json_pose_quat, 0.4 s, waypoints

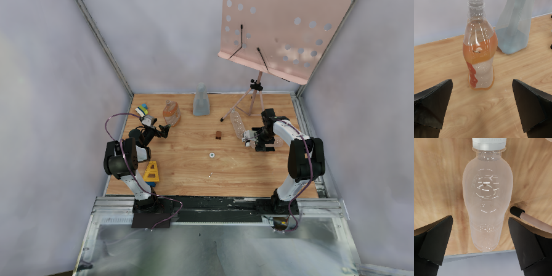R 332 -286 55, 11 12 -99, 99 7 12, 84. L 427 293 126, 90 -44 -1, -44 -90 1, 89. Camera -146 8 964, 49 3 -87, 1 -100 -3
{"right": {"position": [0.332, -0.286, 0.055], "rotation": [0.001, 0.678, 0.731, 0.081], "gripper": 0.084}, "left": {"position": [0.427, 0.293, 0.126], "rotation": [0.161, 0.694, -0.155, 0.684], "gripper": 0.089}}

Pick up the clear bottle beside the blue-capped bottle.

{"right": {"position": [0.344, -0.282, 0.025], "rotation": [-0.001, 0.674, 0.733, 0.090]}, "left": {"position": [0.428, 0.293, 0.126], "rotation": [0.161, 0.696, -0.158, 0.682], "gripper": 0.090}}
